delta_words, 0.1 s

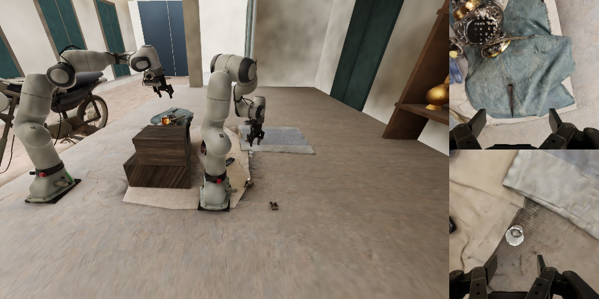R 226 636 1212, 0 100 -1, 89 1 45, 60. L -433 330 1376, 9 95 29, -95 0 31, 88. Camera 745, 0 49 87, 100 0 0

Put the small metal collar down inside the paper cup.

R right 8 up 34 near 36 ccw 1 open 28 L right 0 close 1
